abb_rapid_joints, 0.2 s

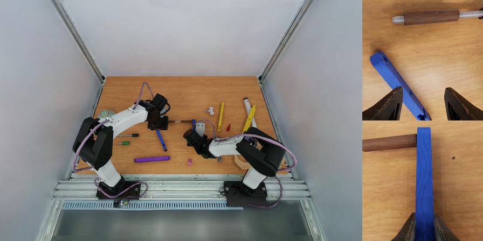R joints 53 99 37 8 30 45, 285 -72 24, 70 10 -70, 0 -99 -14, 14. L joints -31 100 69 -46 6 -27, 304 102 81, 14 -21 -97, -9 -98 20, 43. Camera -107 4 858, 51 0 -86, 0 -100 0
T_ROB_R: MoveAbsJ [53.1,98.7,37.0,7.7,30.3,45.3], vmax, fine, tool0;
T_ROB_R: g_MoveTo 13.9;
T_ROB_L: MoveAbsJ [-30.8,100.4,69.3,-45.7,6.1,-27.1], vmax, fine, tool0;
T_ROB_L: g_MoveTo 43.1;

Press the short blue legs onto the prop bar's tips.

T_ROB_R: g_MoveTo 0.0;
T_ROB_L: MoveAbsJ [-31.2,102.3,73.2,-54.0,1.2,-41.6], vmax, fine, tool0;
T_ROB_L: g_MoveTo 43.6;
